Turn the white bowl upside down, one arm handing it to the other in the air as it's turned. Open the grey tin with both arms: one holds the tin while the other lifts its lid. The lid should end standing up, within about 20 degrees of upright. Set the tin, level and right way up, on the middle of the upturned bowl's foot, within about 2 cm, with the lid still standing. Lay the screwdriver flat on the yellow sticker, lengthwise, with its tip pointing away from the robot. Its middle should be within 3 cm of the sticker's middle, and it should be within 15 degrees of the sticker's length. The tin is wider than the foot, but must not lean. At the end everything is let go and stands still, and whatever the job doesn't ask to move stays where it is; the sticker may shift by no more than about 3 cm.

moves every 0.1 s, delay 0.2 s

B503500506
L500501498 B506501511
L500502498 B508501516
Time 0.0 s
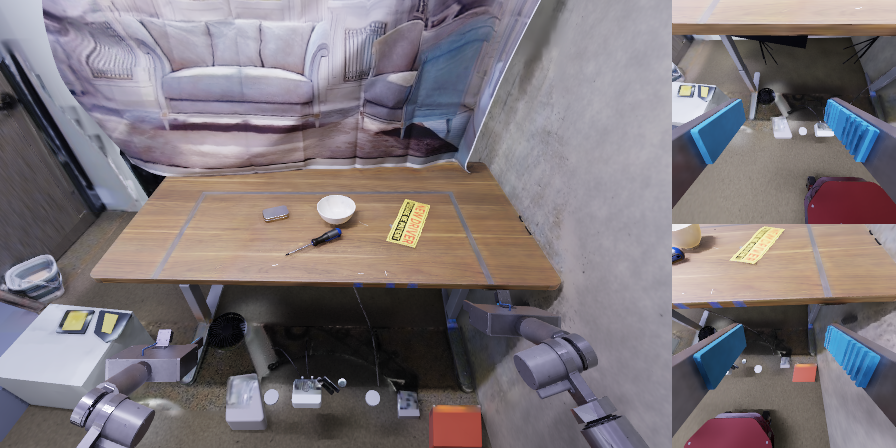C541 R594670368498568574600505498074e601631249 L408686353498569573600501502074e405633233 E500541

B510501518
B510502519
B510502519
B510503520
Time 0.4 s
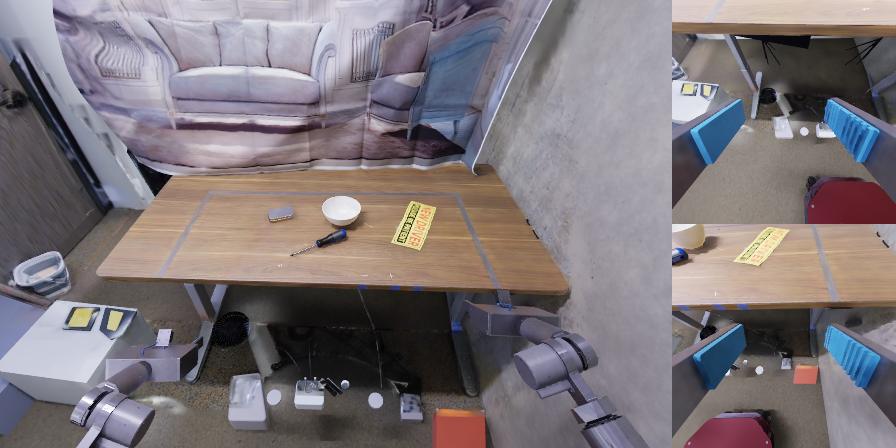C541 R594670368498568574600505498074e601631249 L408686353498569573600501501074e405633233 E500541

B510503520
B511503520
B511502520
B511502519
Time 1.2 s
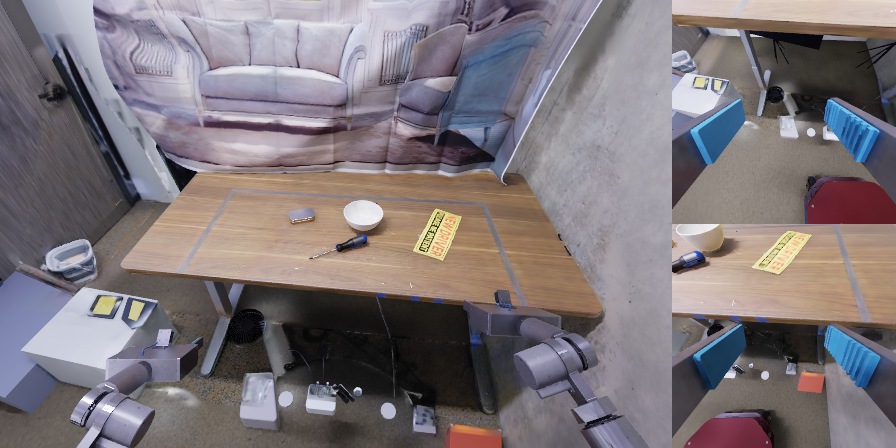C541 R594670368498568574600505498074e601631249 L408687353498569573600501501074e405633233 E500541

B511503520
B511503520
B511503519
B510502519
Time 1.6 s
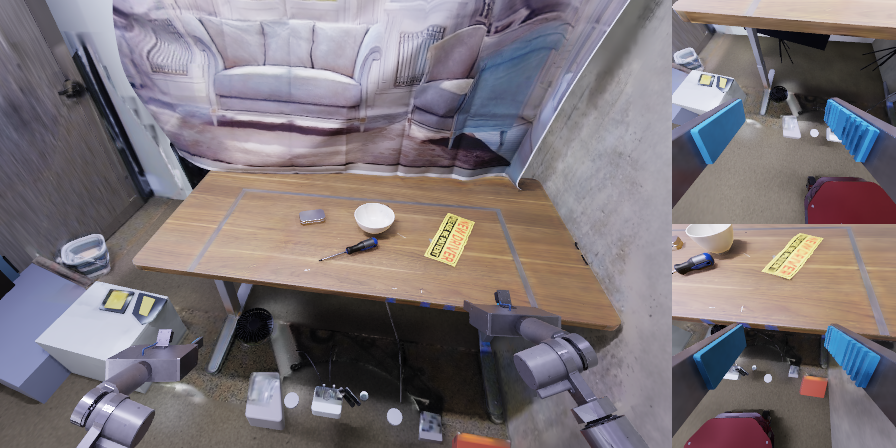C541 R594670368498568574600505498074e601631249 L408687353498569573600501501074e405633233 E500541

B510502519
B510502520
B511502520
B511502520
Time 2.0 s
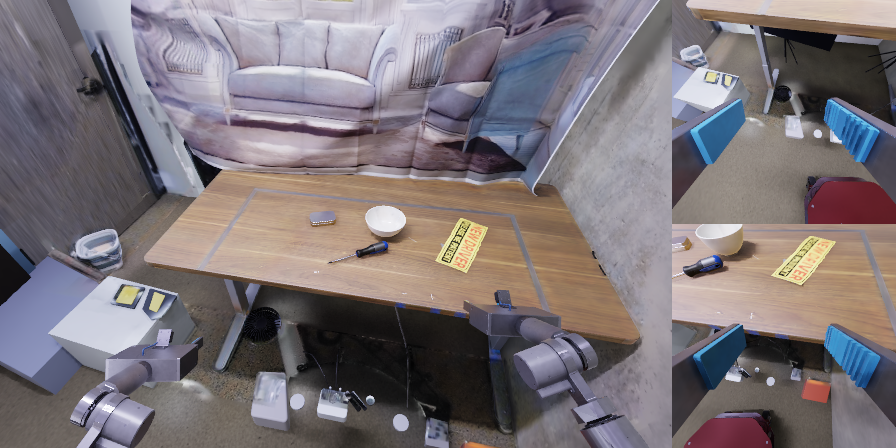C541 R594670368498568574600505498074e601631249 L408687353498569573600501501074e405633233 E500541

B511502519
B511502519
B511503520
B510503520
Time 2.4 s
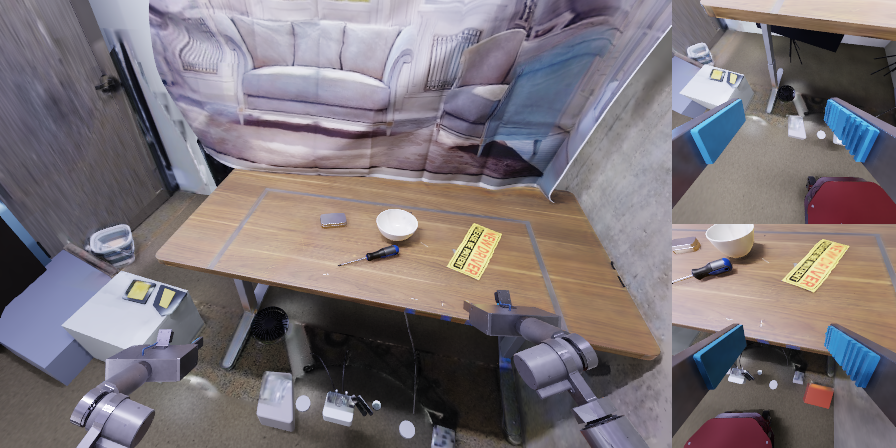C541 R594670368498568574600505498074e601631249 L408687353498569573600501501074e405633233 E500541

B510503520
B510502519
B511502519
B511502519
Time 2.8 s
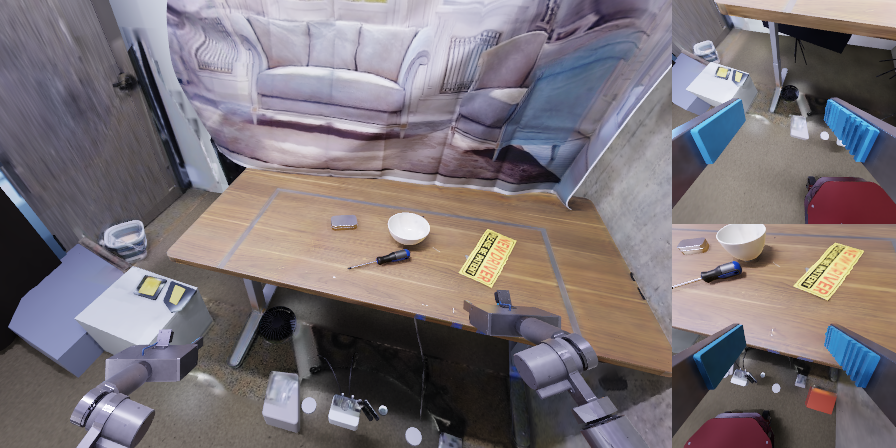C541 R594670368498568574600505498074e601631249 L408687353498569573600501501074e405633233 E500541

B511502520
B511502520
B511502520
B511502520
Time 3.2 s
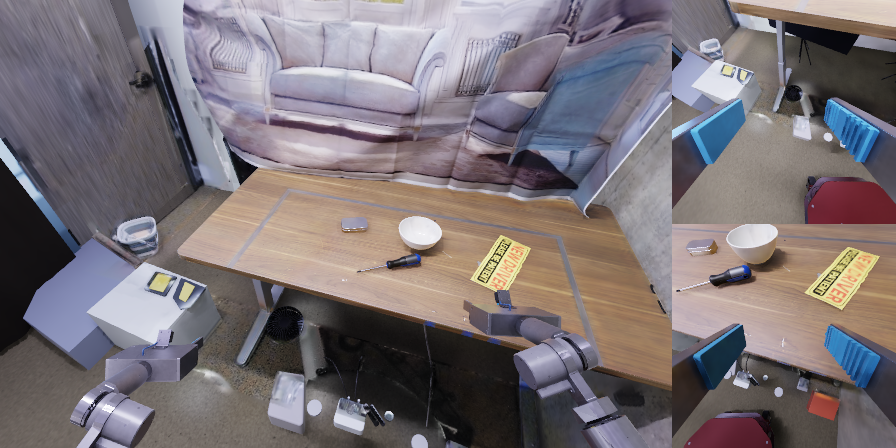C541 R594670368498568574600505498074e601631249 L408687353498569573600501501074e405633233 E500541

B510502520
B510502519
B510502519
B511502519
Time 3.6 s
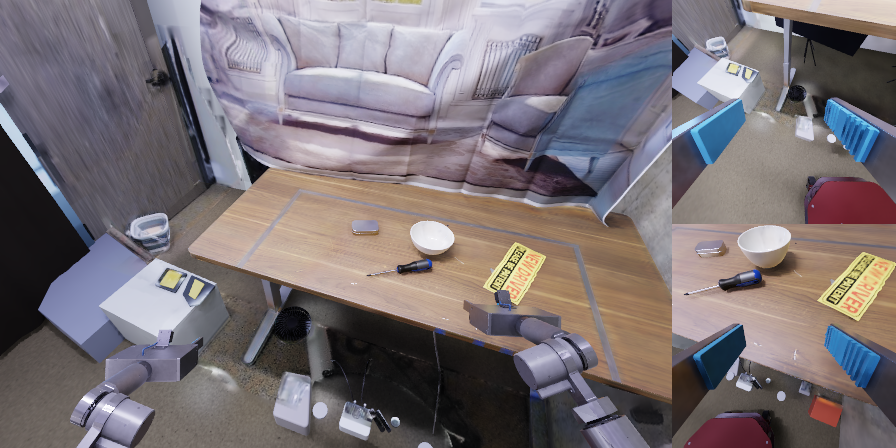C541 R594670368498568574600505498074e601631249 L408687353498569573600501501074e405633233 E500541

B511502520
B511502520
B511502520
B511502520
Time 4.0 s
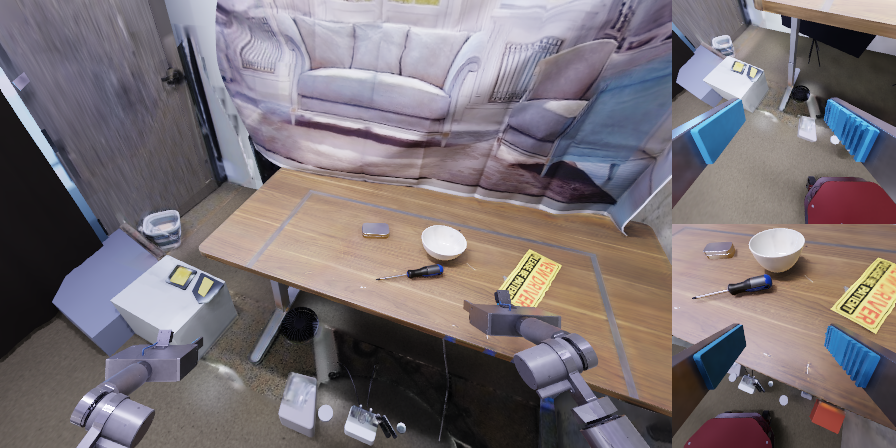C541 R594670368498568574600505498074e601631249 L408687353498569573600501501074e405633233 E500541

B511502519
B510503519
B510503519
B510502520
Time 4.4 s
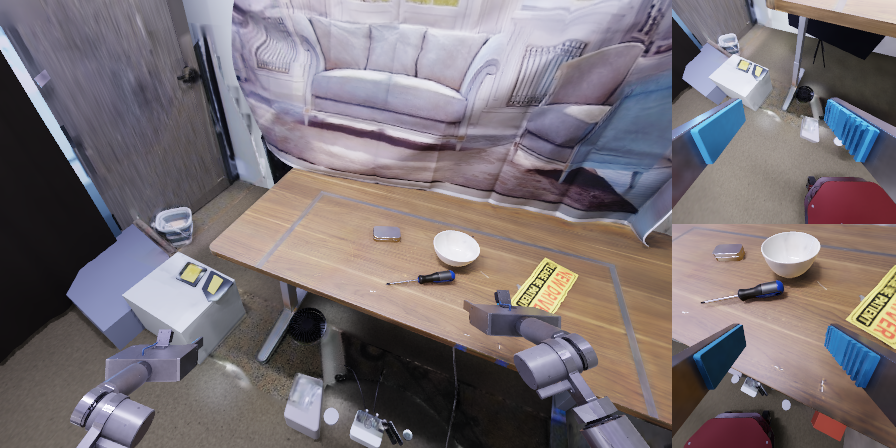C541 R594670368498568574600505498074e601631249 L408687353498569573600501501074e405633233 E500541

B511502520
B511502520
B511502520
B511502519
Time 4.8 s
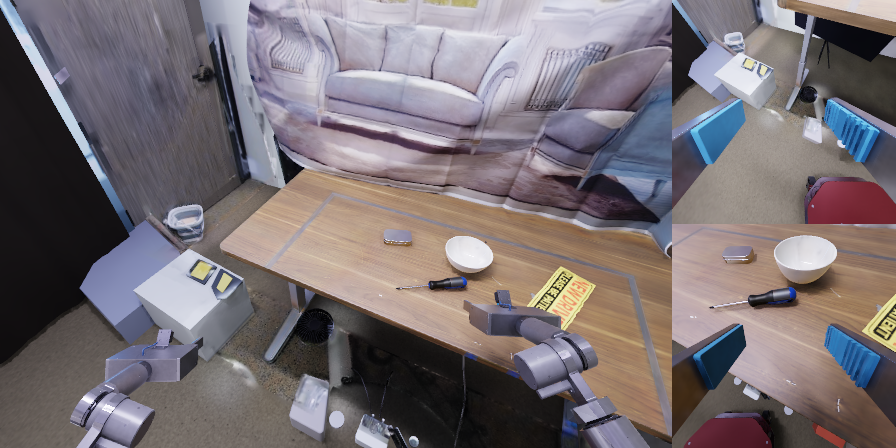C541 R594670368498568574600505498074e601631249 L408687353498569573600501501074e405633233 E500541

B511502519
B511502519
B511502520
B511502520
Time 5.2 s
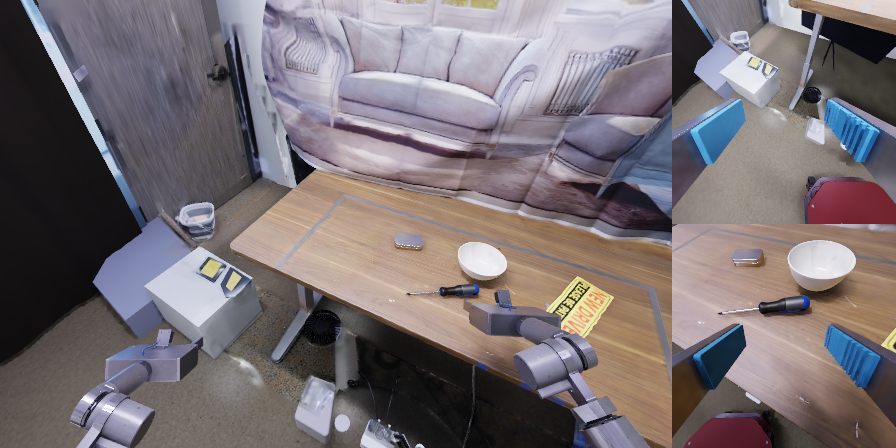C541 R594670368498568574600505498074e601631249 L408687353498569573600501501074e405633233 E500541

B510502520
B510502520
B510502519
B511502519
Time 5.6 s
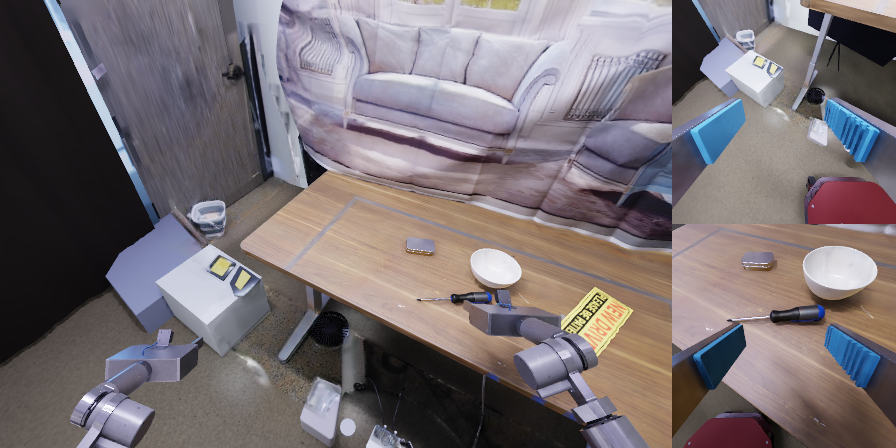C541 R594670368498568574600505498074e601631249 L408687353498569573600501501074e405633233 E500541

B511502519
B511502520
B511502520
B511502520
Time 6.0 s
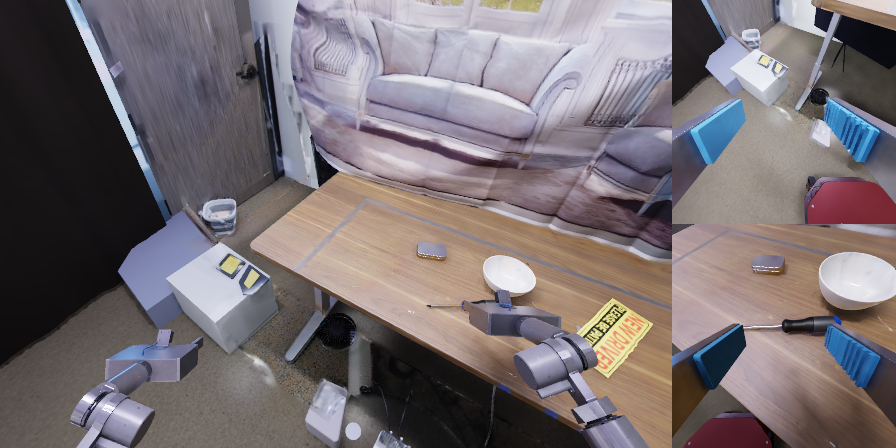C541 R594670368498568574600505498074e601631249 L408687353498569573600501501074e405633233 E500541

B511501520
B511501519
B511502519
B511502519
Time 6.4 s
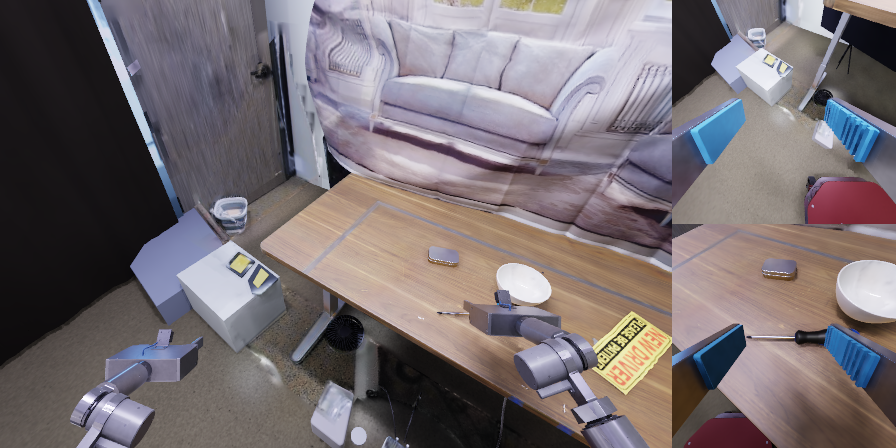C541 R594670368498568574600505498074e601631249 L408687353498569573600501501074e405633233 E500541

B511502520
B511502520
B510502520
B510502519
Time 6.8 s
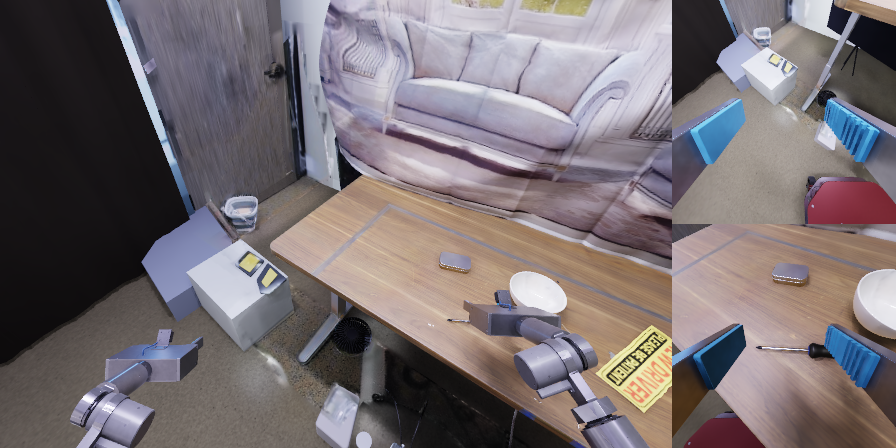C541 R594670368498568574600505498074e601631249 L408687353498569573600501501074e405633233 E500541

B510502519
B511501520
B511501520
B508501514
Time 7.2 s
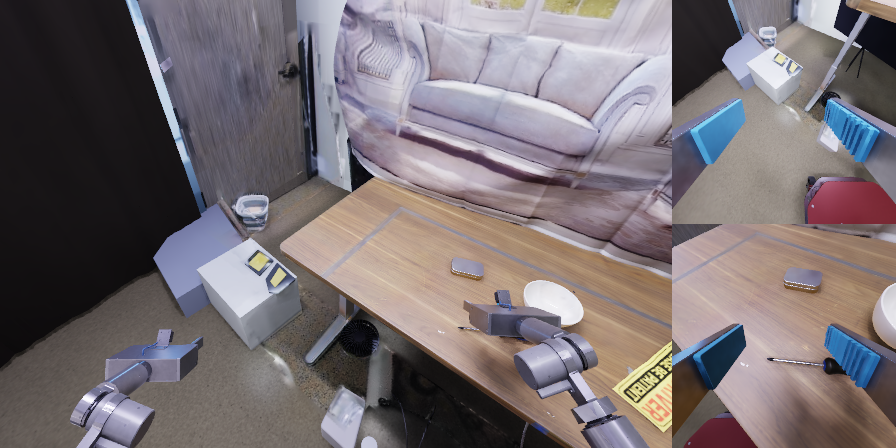C541 R594670368498568574600505498074e601631249 L408687353498569573600501501074e405633233 E500541

B505501508
hold
hold
hold
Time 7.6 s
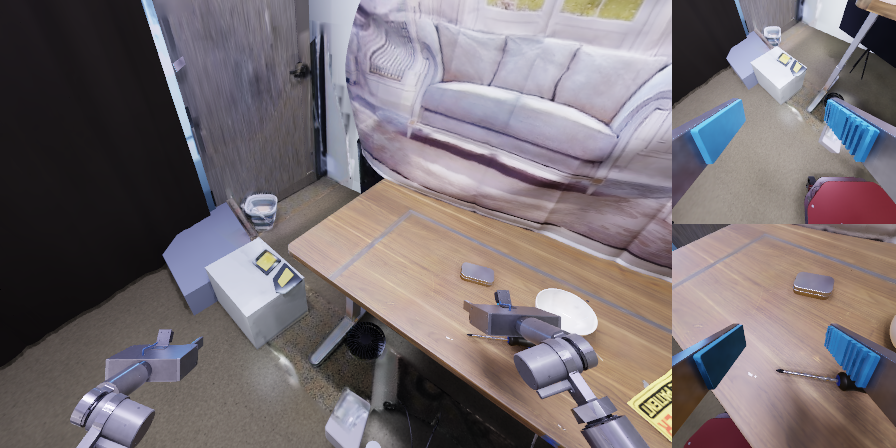C541 R594670368498568574600505498074e601631249 L408687353498569573600501501074e405633233 E500541

hold
hold
E256538
E256538
E302514
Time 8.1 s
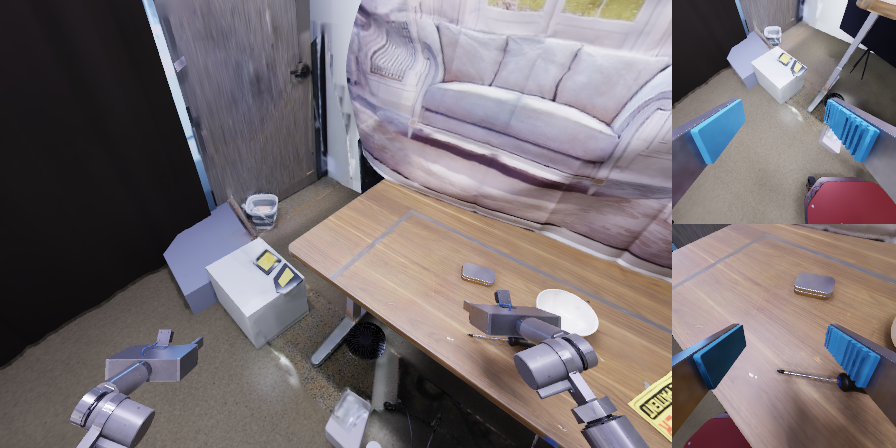C543 R583670375492568573600505506074e599630256 L399686345493569572600501509074e405633225 E494542

E373501
E444500
E488500
hold
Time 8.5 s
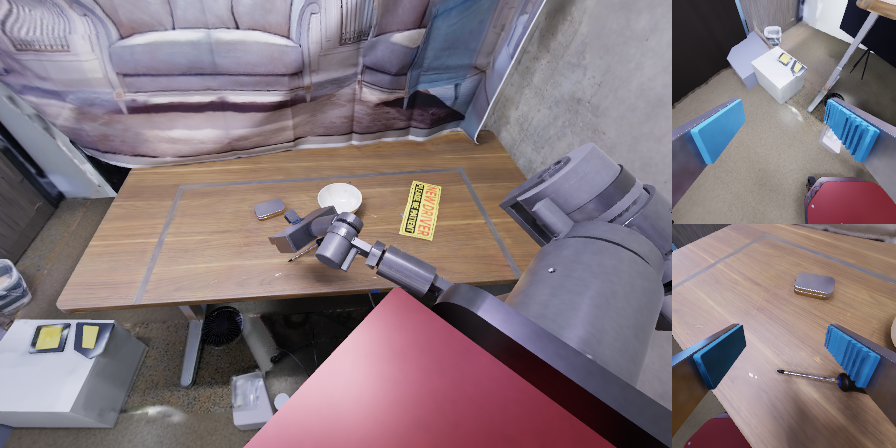C549 R464668390444568548569505572074e557628315 L350684244446569548567501575074e436631160 E453549

hold
R501501502499501500500e499500501
R504505508496505499500e496498506
R508508515493510499500e491496511
R513510521490514499500e488494515
R517510525487518499500e485491520
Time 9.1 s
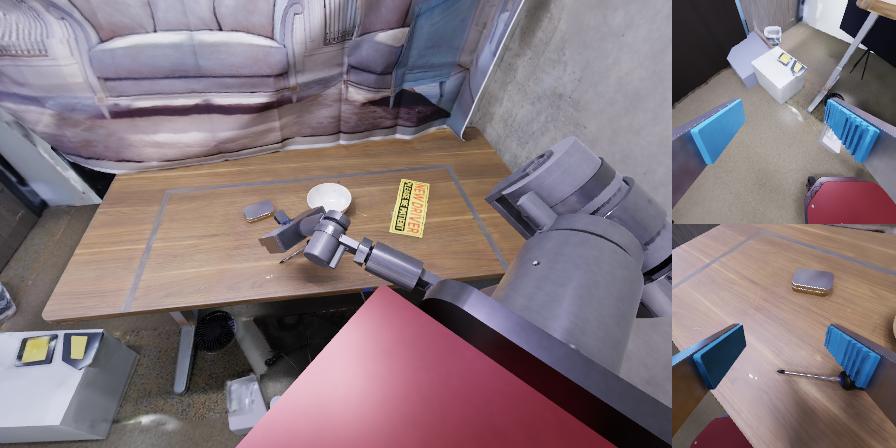C549 R461669391446570547571508570074e553627318 L349684240445569547565501576074e437631159 E451549

R520509528485522499500e482488524
R523507529483526499500e479485527
R525504527482529499500e478482529
R527500523482531499500e479479529
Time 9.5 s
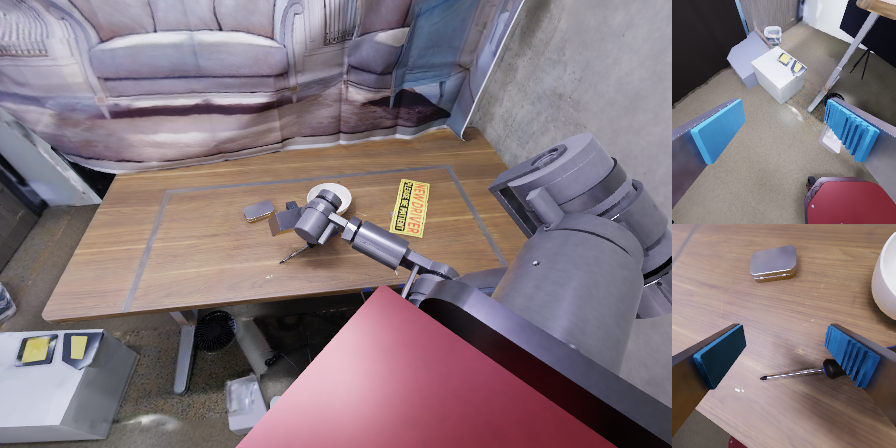C549 R469674402462581545589519542074e547623326 L349684240445569547565501576074e437631159 E451549

R528496518482532499500e480477528
R526492512482533499500e481475527
R524488506483532500500e483474525
R522484501484531499500e485474523
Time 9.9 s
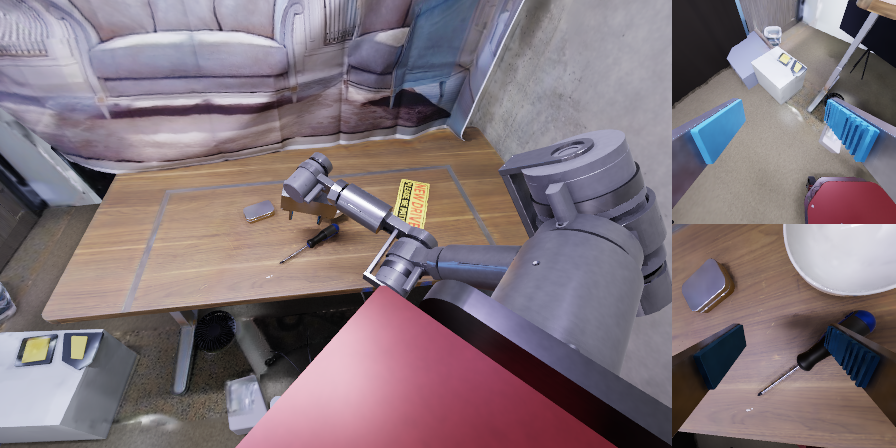C549 R481675410483593533597522489074e538614339 L349684240445569547565501576074e437631159 E451549

R518483495484529499500e486473521
R514481493486525499500e489475518
R511482492488521498500e491477515
R509484491490517498500e493481511
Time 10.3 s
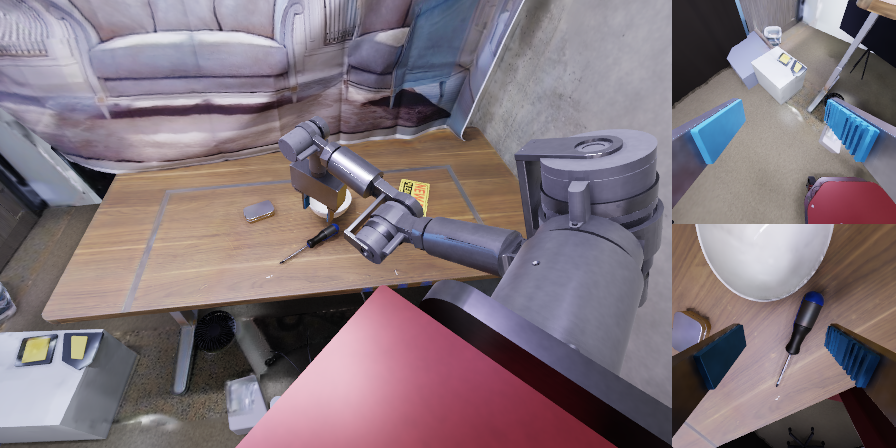C549 R491668410496599514580512442074e531603348 L349684240445569547565501576074e437631159 E451549

R506487493493512499500e496487507
R503493496496507500500e498493504
R501498499e499498501
hold
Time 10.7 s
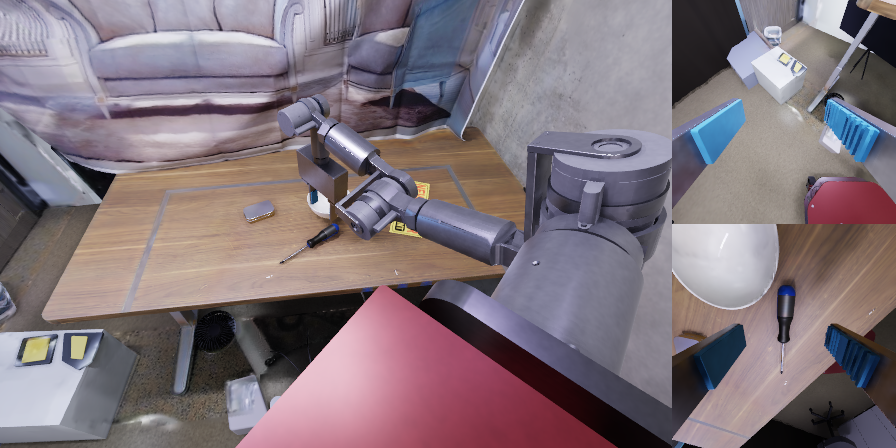C549 R494662407500600501565501424074e528596353 L349684240445569547565501576074e437631159 E451549

hold
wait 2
R499509500e499501499
R499529501500502500500e499503498
R501544501500503500500e499503497
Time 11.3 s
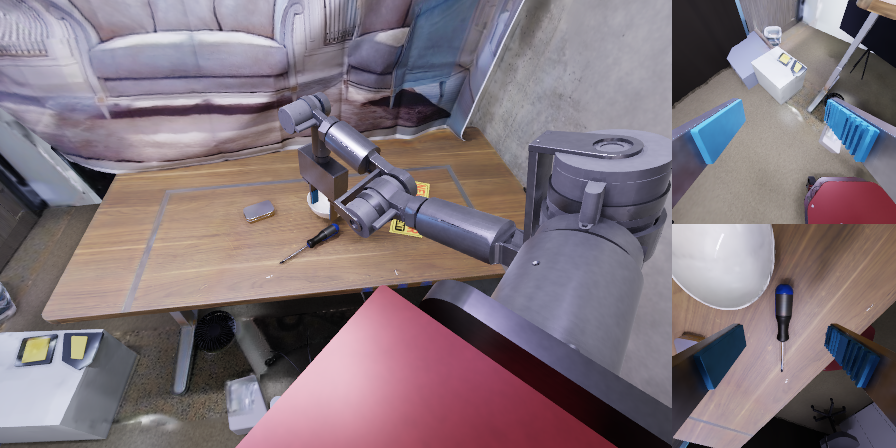C549 R495663407500600500564500423074e528595353 L349684240445569547565501576074e437631159 E451549

R503536500e499503498
R501514499e500501499
R500502500
hold
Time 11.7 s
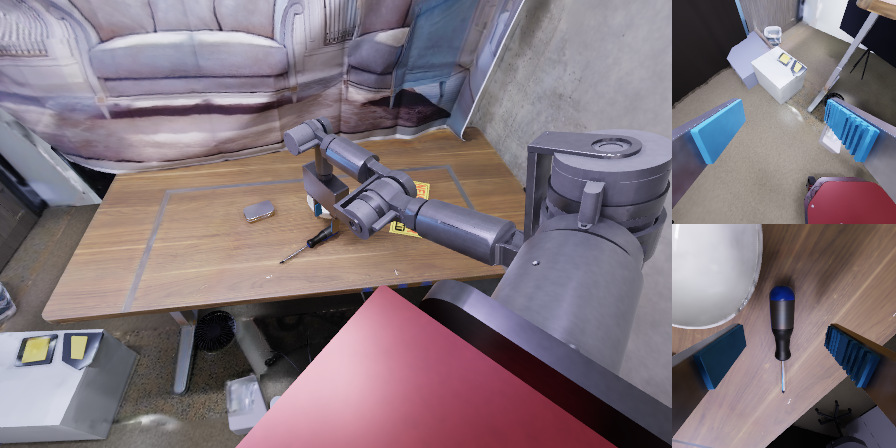C549 R496677407500600500561500421074e528596352 L349684240445569547565501576074e437631159 E451549

hold
hold
R498506500500500499486
R496512500500500499486
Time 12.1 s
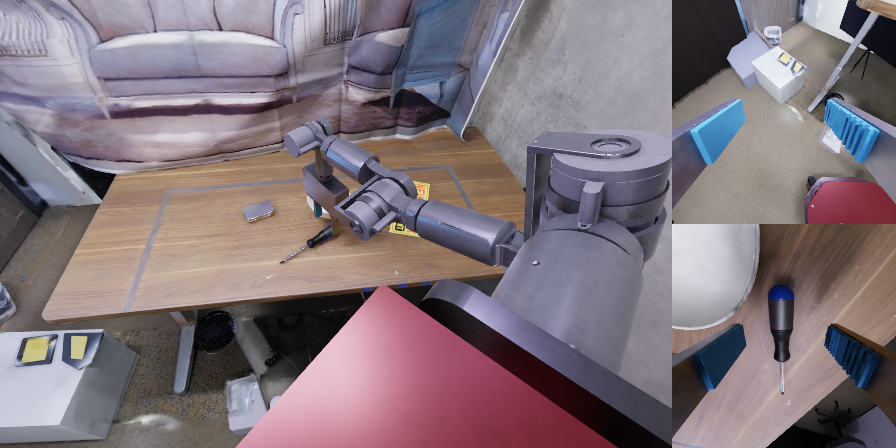C549 R496677407500600500561500421074e528596352 L349684240445569547565501576074e437631159 E451549

R496511500501500500495
R497510500500500500490
R499511500500500500491
R499509500e496495501
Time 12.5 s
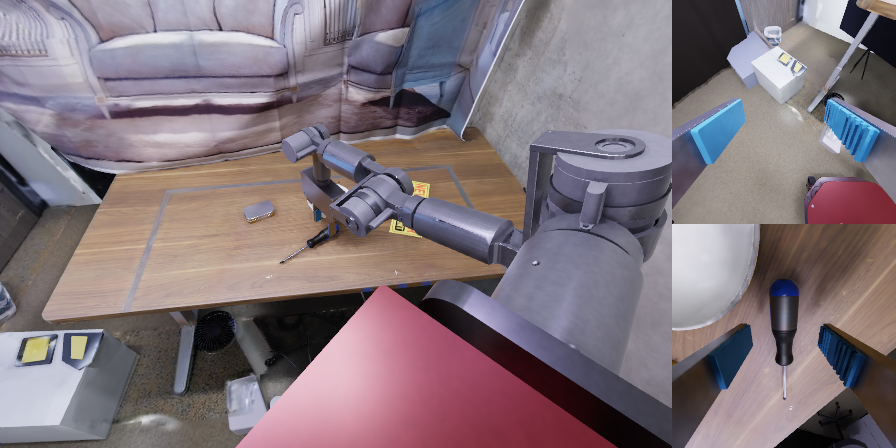C549 R495681407500600500561500421058e526594353 L349684240445569547565501576074e437631159 E451549

R498508500
R499507500
R499506500
R500506500
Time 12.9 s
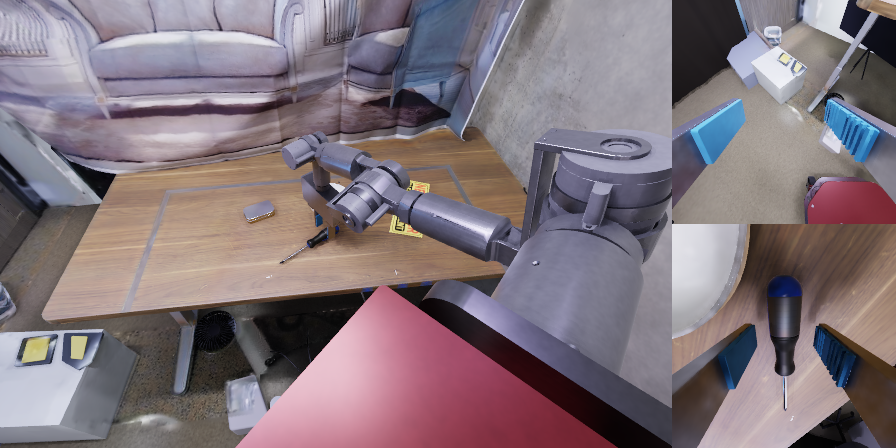C549 R495685407501600500560499420053e524591353 L349684240445569547565501576074e437631159 E451549

R500505500
R499505500
R499505500
R500503500
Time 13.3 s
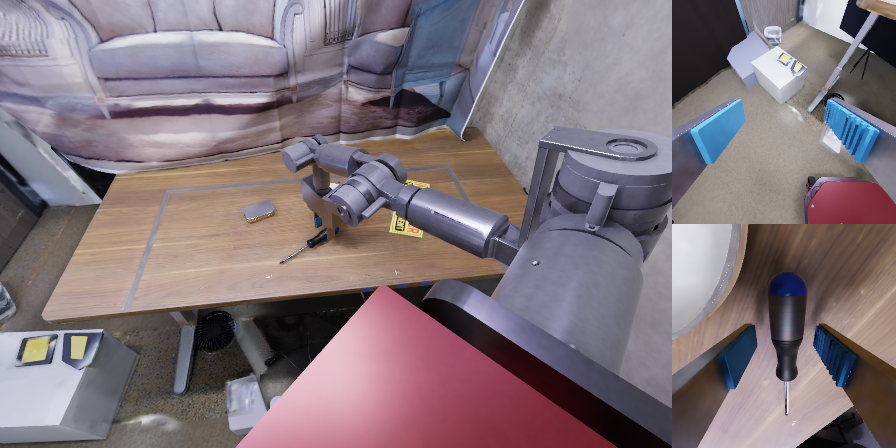C549 R494687407500600501561500420053e523589354 L349684240445569547565501576074e437631159 E451549

R501505500
R501505500
R500504500 L500497500
R500504500 L500498500
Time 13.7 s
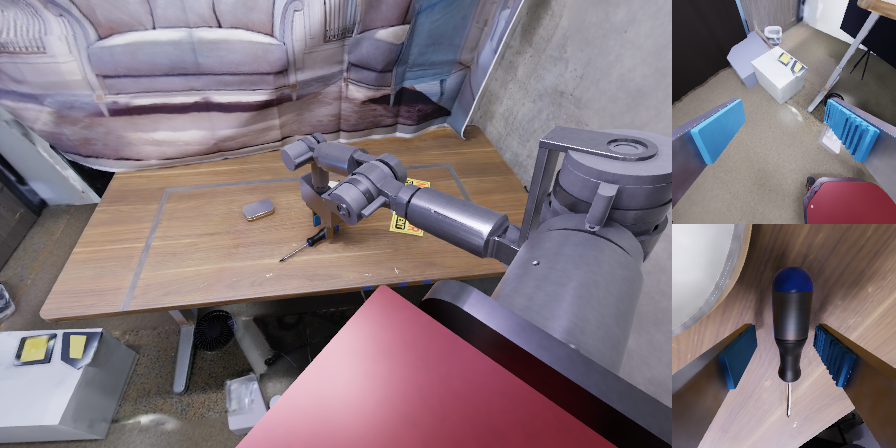C549 R493686408500600501561501421053e523589354 L349683240444569547564500576074e437631159 E451549

R500504501
R499504501
R500505500
R500504500
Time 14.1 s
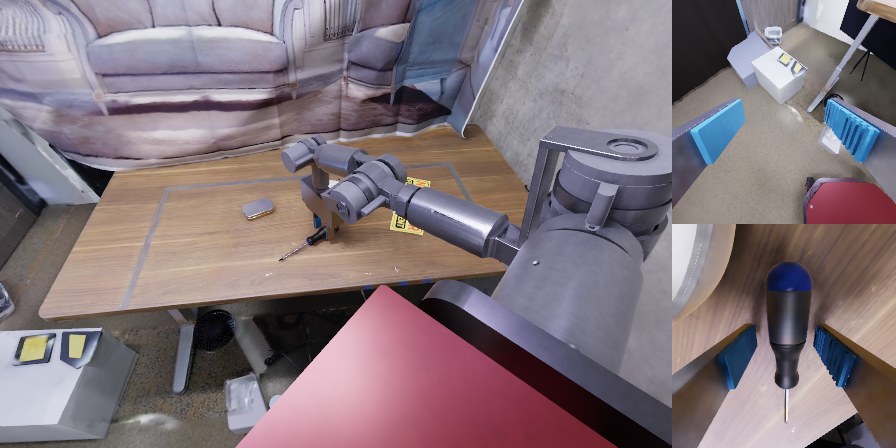C549 R494687407500600501561500421053e523588354 L349681240444569547564500577074e437631158 E451549

R500504500 L500497500
R500504500 L500498500
R500502500
hold
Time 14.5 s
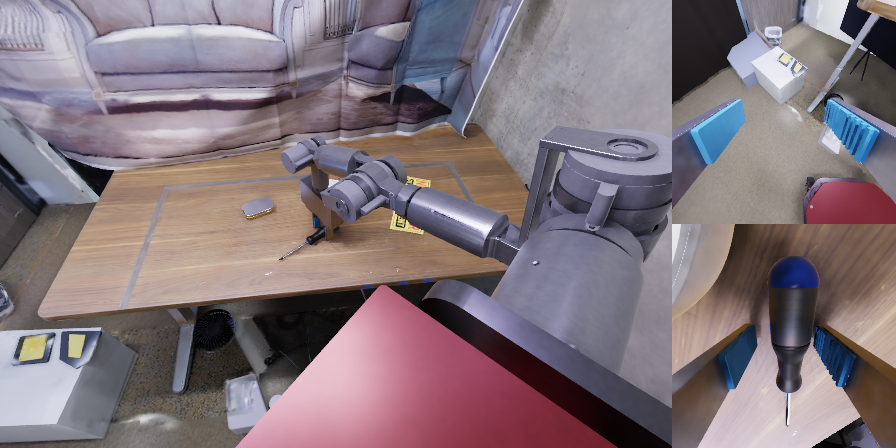C549 R493688407500600501562501421053e523589354 L349680240444569547564500577074e437631158 E451549

hold
hold
R500500500500500500460
R500500500500500500460
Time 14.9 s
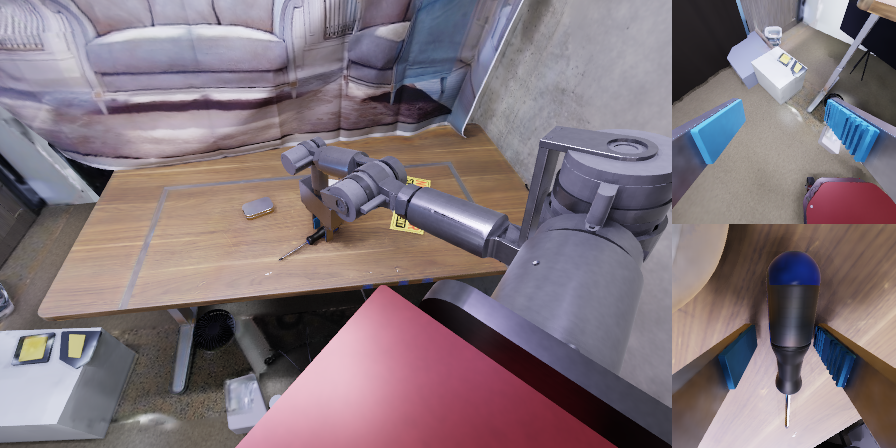C549 R493688407500600501562501421053e523589354 L349680240444569547564500577074e437631158 E451549

R500501500500500500468
R500501500500500500467
R500500500500500500467
R500477500
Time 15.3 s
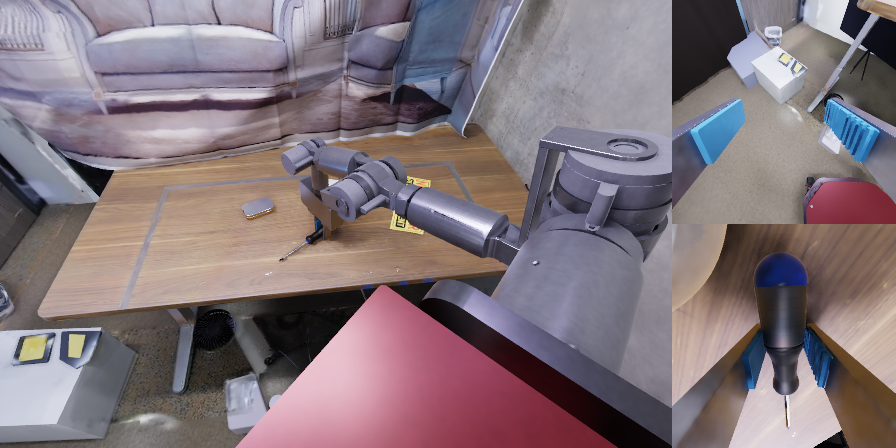C549 R493688407500600501562501421033e523590354 L349680240444569547564500577074e437631158 E451549

R500454500
R517458500499507500490
R531464506500514500490
R539467510500516500490
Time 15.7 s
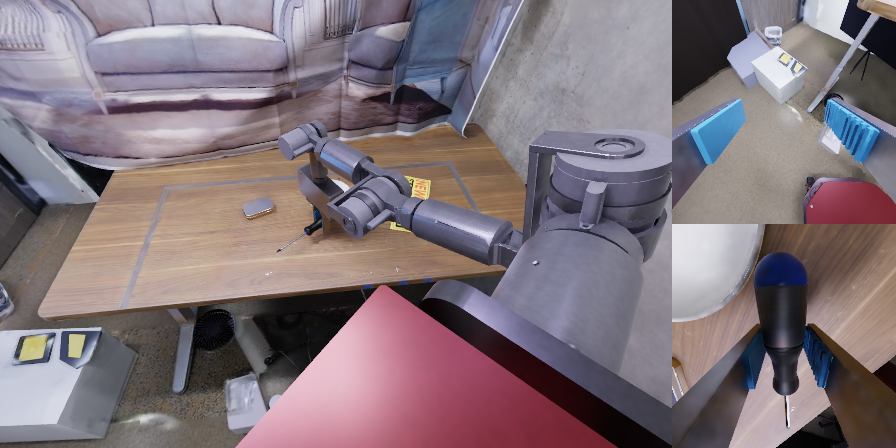C549 R494675407499600501560501420033e527596352 L349680240444569547564500577074e437631158 E451549

R541469510500518500490
R542469510500519500490
R541468511500518500490
R524482507500510500490
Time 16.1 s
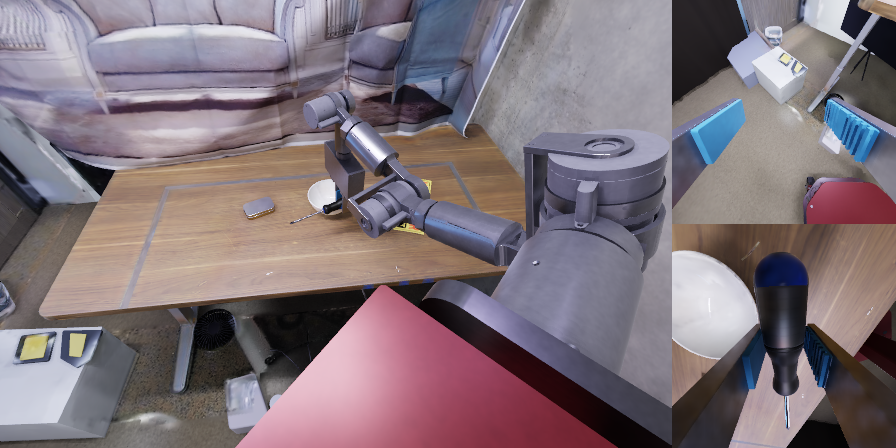C549 R510661411500600501537501407033e535599354 L349680240444569547564500577074e437631158 E451549

R506497502
hold
hold
hold
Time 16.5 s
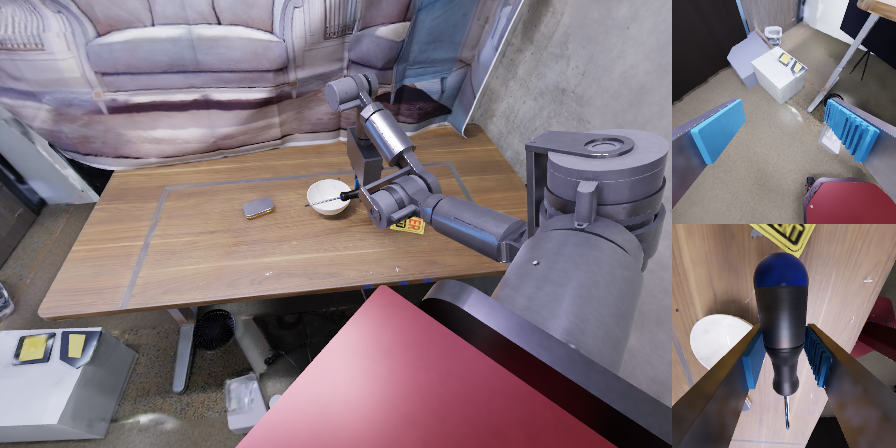C549 R520655413501600501524500403033e540599357 L349680240444569547564500577074e437631158 E451549

Re500500500
R501502501500503500490e501500501
R503503502500507500490e503500501
R506505503500509500490e505500502
R507507504500512500490e506500503
R509508505500515500490e507499503
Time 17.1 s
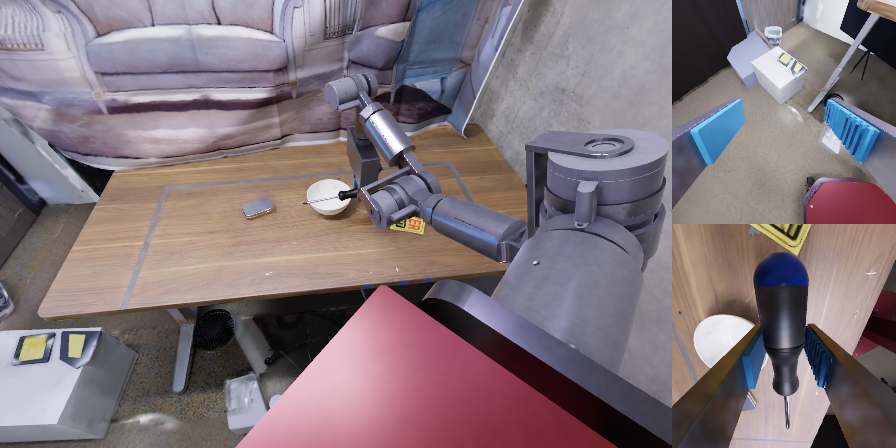C549 R519655414499600501518501402033e540599357 L349680240444569547564500577074e437631158 E451549

R511509506499517500490e508499504
R512510506499520500490e509498504
R513511506500522500490e511500503
R515512507500523500490e512500503
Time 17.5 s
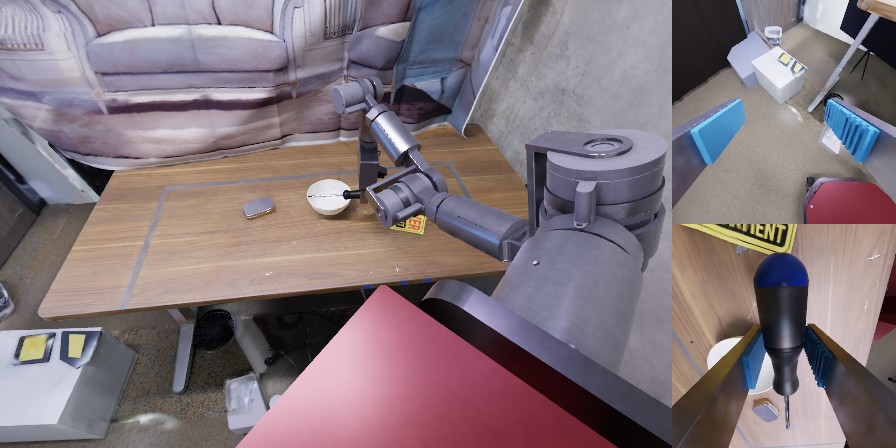C549 R523659416500600500493500400033e544599358 L349680240444569547564500577074e437631158 E451549

R517512507499525500490e512498504
R518512506499526500490e512498504
R519513506500527499490e513500503
R520513506500528499490e514499503
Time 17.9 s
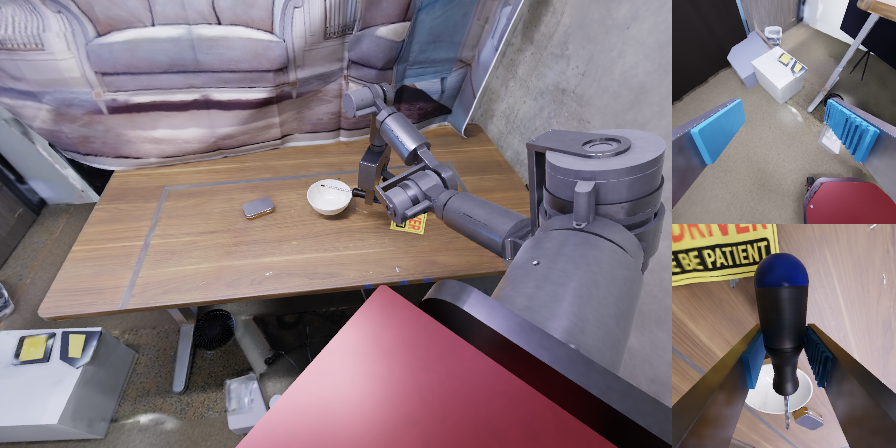C549 R530664419499600499452499412033e549598360 L349680240444569547564500577074e437631158 E451549

R522512506500528500490e514499503
R523512506500528500490e513499503
R522512505500528500490e513498503
R522511504500528500490e513498503
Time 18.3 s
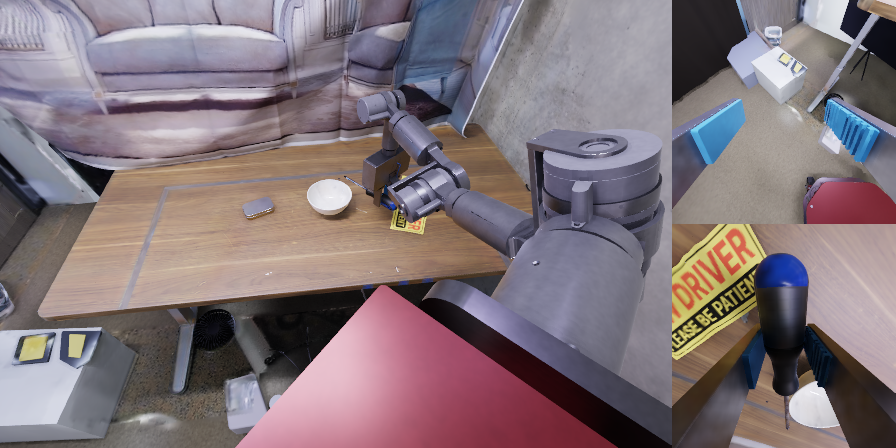C549 R538669422500600500423500437033e554598361 L349680240444569547564500577074e437631158 E451549

R523510505500527500490e512497503
R522510505500526500490e511496503
R521509504500525500490e511497502
R520507503500523500490e510498501
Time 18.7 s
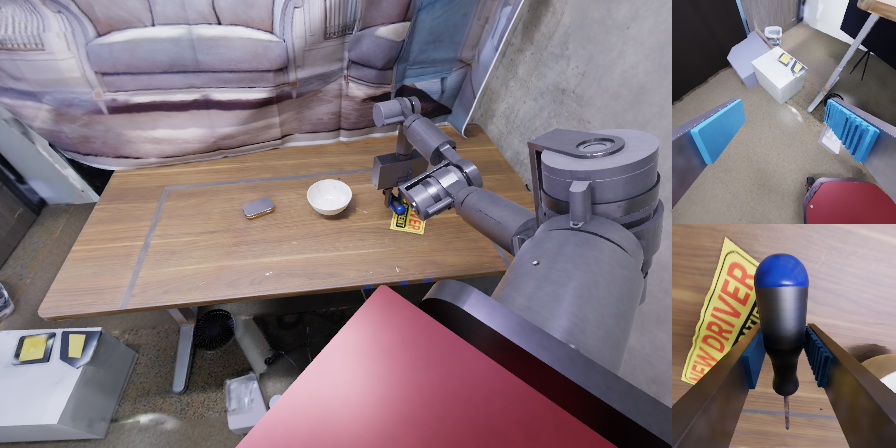C549 R547674424499600499403499475033e560597362 L349680240444569547564500577074e437631158 E451549

R519506503500521499490e509498501
R517506502500518499490e508499501
R514504502501515500490e508500500
R512503502501512500490e507501499
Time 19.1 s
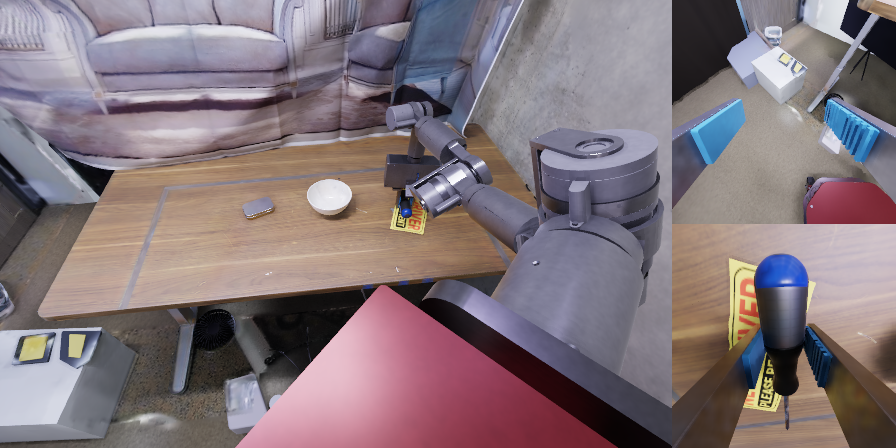C549 R556678425500600499400500510033e564595362 L349680240444569547564500577074e437631158 E451549

R509503501500509500490e504499500
R505502501500505500490e502499501
Re501501500
hold
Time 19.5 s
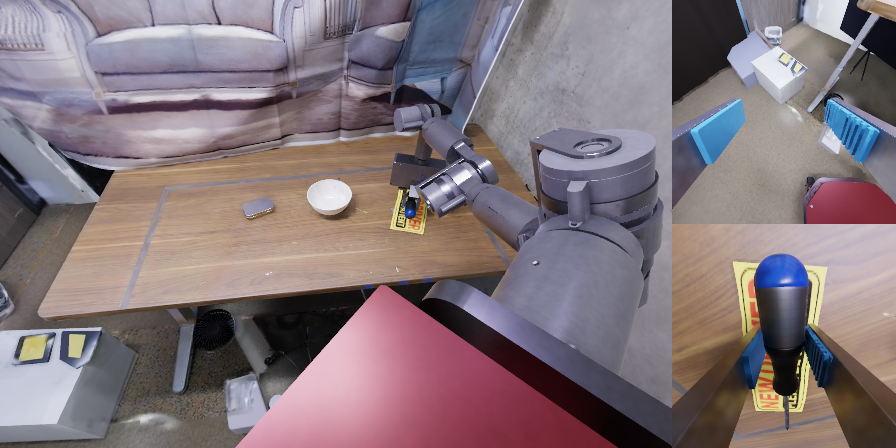C549 R561679425500600499403500526033e566595362 L349680240444569547564500577074e437631158 E451549

hold
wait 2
R500506501
R500512503
R500513504
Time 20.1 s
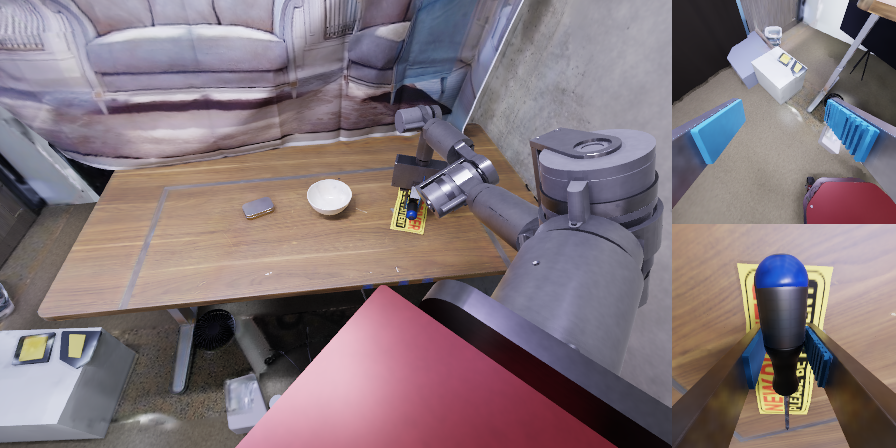C549 R562680425500600499404501527033e565595363 L349680240444569547564500577074e437631158 E451549

R500512504
R499513503
R498507503
R498504502
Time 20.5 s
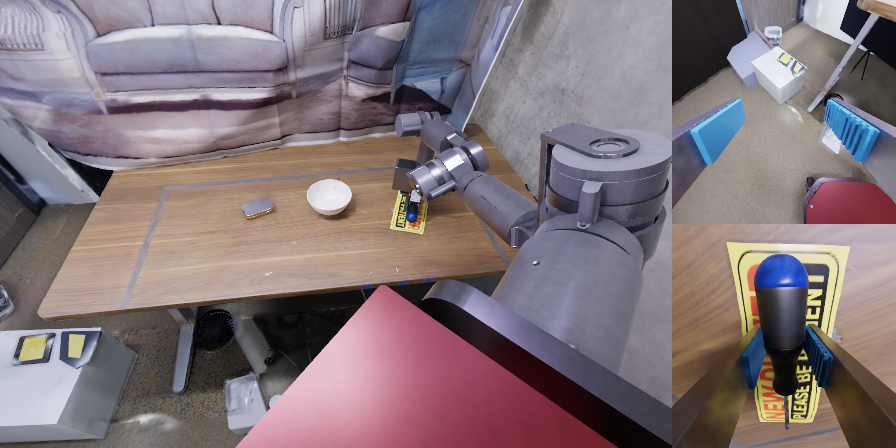C549 R563685427501600500404501528033e561590366 L349680240444569547564500577074e437631158 E451549

R499507501
R500506500500499500521e503506499 L500502500
R500501500500499500521e503501500
R500501500500500500513 L500498500
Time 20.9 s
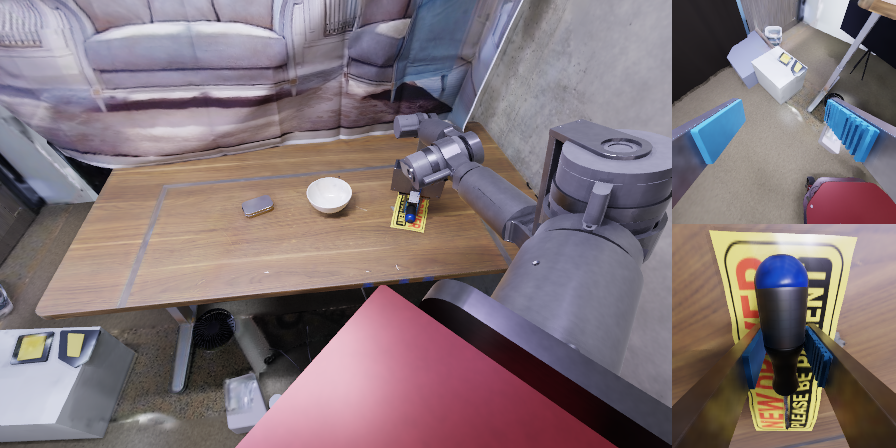C549 R562686427501600500404501527036e558586367 L350679240444569547564500577074e437631158 E451549

L500498500
hold
hold
R496481499500502501500
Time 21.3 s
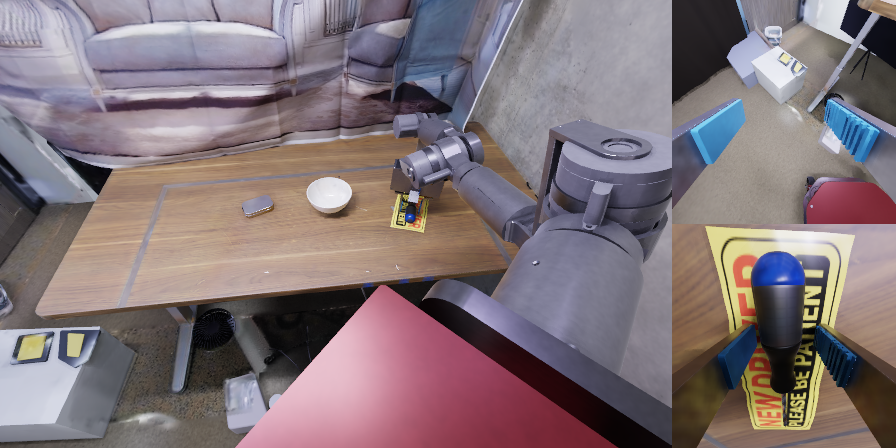C549 R561685428500600500404500527053e559587367 L350679240444569547564500577074e437631158 E451549

R492462499501503501500
R480461497503509502495e524546477 L500498500e499504500
R464465493504513504495e510540481 Le499508500
R465473493504515505495 L500504500
